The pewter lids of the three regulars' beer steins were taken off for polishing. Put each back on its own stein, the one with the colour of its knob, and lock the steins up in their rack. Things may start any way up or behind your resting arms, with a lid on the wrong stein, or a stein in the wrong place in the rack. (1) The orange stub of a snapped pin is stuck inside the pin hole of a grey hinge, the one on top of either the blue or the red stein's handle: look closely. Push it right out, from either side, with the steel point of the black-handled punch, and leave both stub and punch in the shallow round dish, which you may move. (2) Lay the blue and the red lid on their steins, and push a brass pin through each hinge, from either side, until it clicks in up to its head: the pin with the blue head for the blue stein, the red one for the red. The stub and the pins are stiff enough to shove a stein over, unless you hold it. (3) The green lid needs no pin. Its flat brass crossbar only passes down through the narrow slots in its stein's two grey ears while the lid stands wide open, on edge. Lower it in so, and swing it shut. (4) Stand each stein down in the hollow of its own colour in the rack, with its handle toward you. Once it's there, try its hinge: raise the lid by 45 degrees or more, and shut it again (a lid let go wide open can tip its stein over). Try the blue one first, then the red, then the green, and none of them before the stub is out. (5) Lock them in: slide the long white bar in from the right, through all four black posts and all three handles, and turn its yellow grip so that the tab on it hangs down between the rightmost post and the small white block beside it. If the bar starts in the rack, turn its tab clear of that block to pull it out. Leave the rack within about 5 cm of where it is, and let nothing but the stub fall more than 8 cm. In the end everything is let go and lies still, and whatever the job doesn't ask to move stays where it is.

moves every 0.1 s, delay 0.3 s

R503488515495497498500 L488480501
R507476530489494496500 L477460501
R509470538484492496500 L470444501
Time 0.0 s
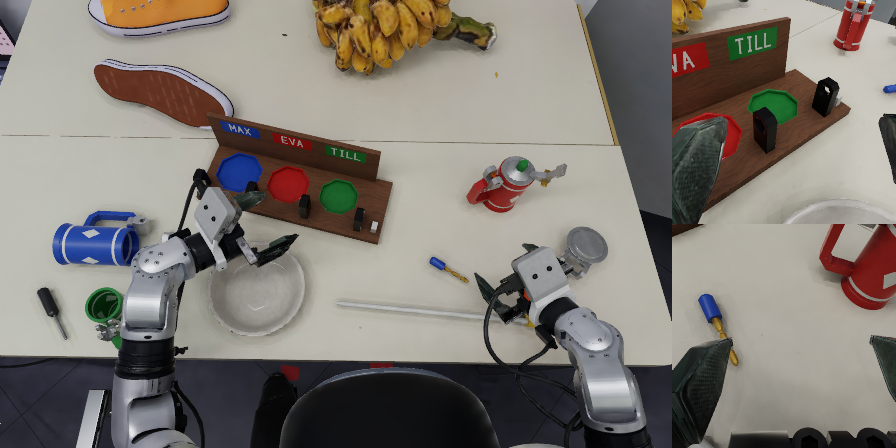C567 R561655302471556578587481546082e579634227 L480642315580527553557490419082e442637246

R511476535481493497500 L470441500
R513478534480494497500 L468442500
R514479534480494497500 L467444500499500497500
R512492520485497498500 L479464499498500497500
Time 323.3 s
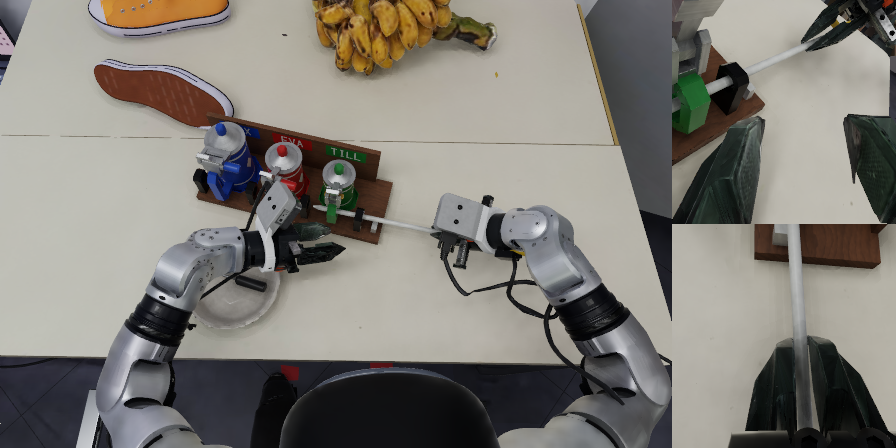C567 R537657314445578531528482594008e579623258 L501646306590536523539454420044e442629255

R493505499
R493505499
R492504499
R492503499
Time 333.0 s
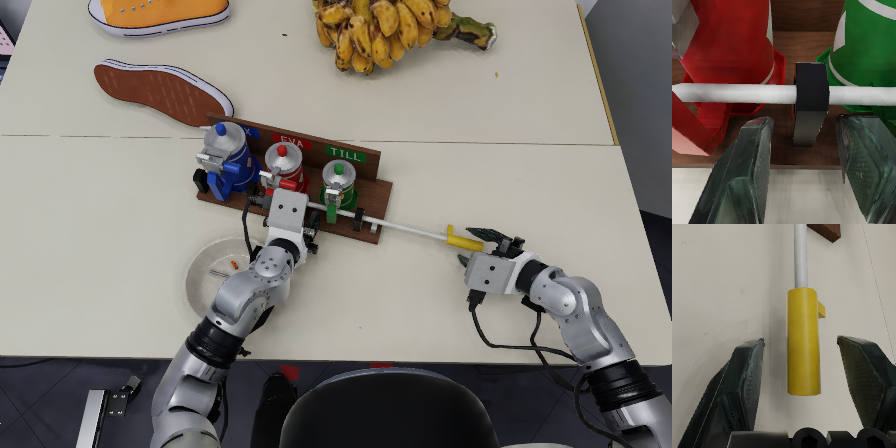C567 R550661310449558563522438575043e584627236 L487664327523553582597498475034e453641252

R499499501500500500483 L500499501500500500489
R499499501500500500483 L500499501500500500489
R499499501500500500483 L500499501500500500489
hold
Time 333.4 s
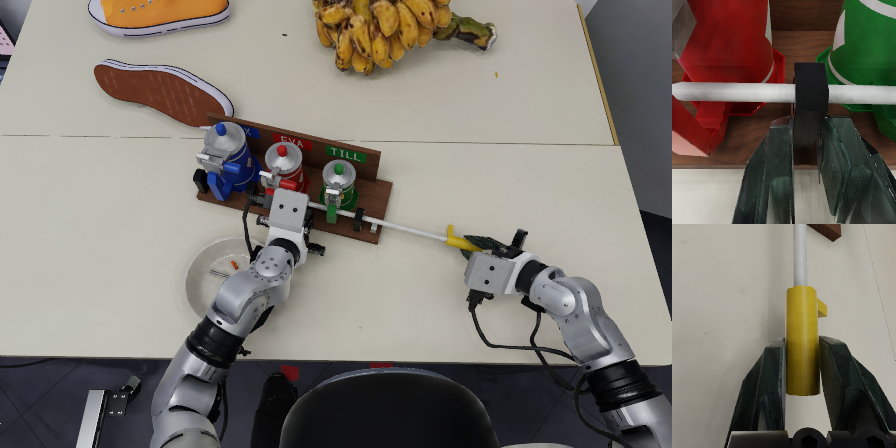C567 R550661310449558563522438575018e584628236 L487664327523553582597498474012e453641252

hold
hold
hold
hold
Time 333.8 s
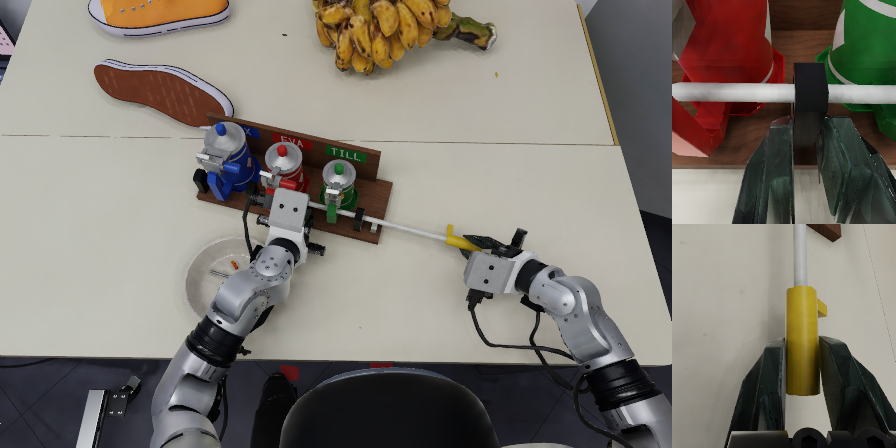C567 R550661311449558563522438575018e584628237 L487664327523553581597499474012e453641252

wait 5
R497499501500500499507
R494498502
R493497502
R492497501499501499500
R492497501
R492498502499501498500
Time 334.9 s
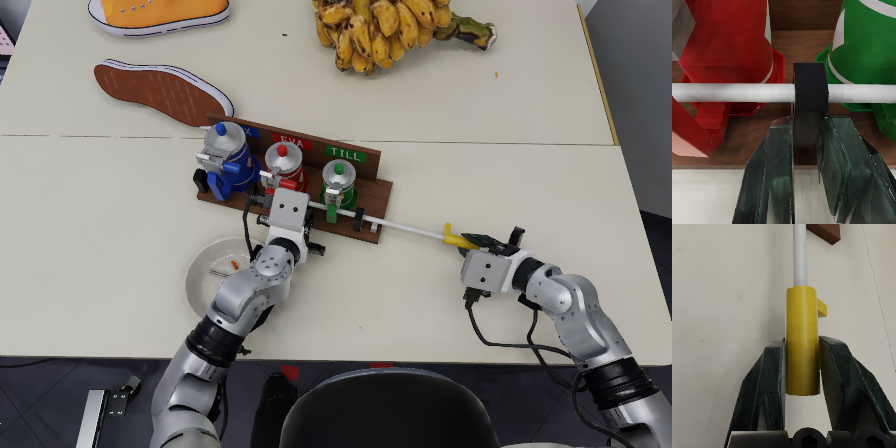C567 R548660311450559563522438575018e584628238 L487664327523553581596499474012e453641252

R495499502
R494500501499500499500
R494501501498500500500
R492501502
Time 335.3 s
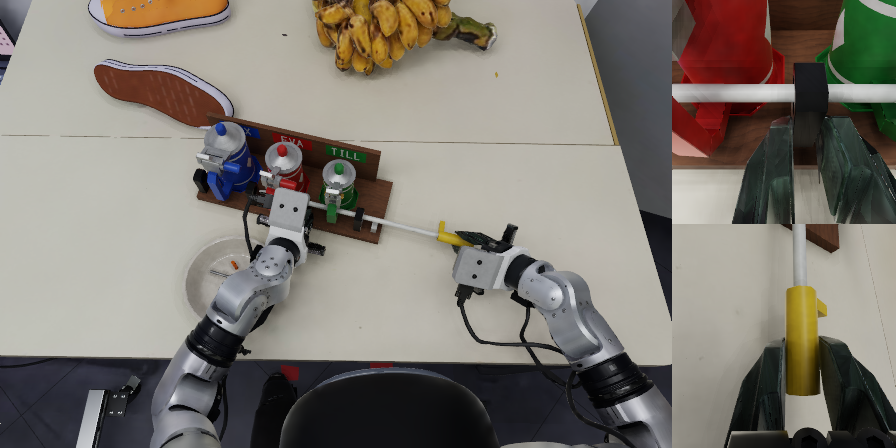C567 R546659312451560563521438575018e584628239 L487664327523553581596499474012e453641252

R492501502498500501500
R491501501498500501500
R491501501498500501500
R493501501
